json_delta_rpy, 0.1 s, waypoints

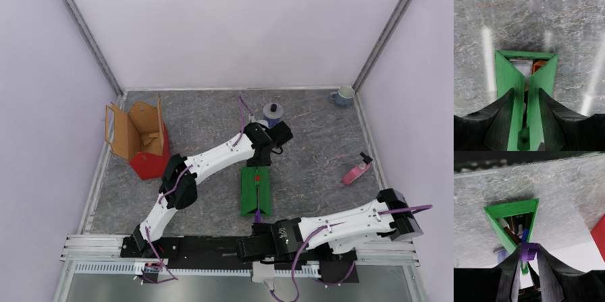R 44 -68 137, 27 22 -94, 2 97 23, 17. L 282 -76 120, 43 1 -90, 4 -100 1, 28. Camera -153 -5 970, 50 4 -87, 2 -100 -4

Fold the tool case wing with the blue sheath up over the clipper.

{"right": {"position": {"x": 7.6, "y": 0.5, "z": 0.3}, "rotation": {"roll": 0.2, "pitch": -0.1, "yaw": 0.1}, "grip": 0.14}, "left": {"position": {"x": -2.0, "y": 3.5, "z": -2.0}, "rotation": {"roll": 1.3, "pitch": 1.3, "yaw": -0.1}, "grip": 0.28}}
